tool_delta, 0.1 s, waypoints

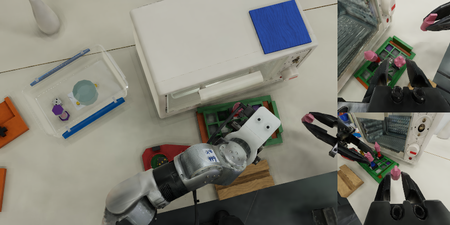R 289 744 180, -73 38 57, 62 1 78, 18. L 180 755 165, 49 71 51, 72 0 -69, 31. Camera 819, 0 97 26, 100 0 0

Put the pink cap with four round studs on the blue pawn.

R499500499500500501482 L503501499501500501502
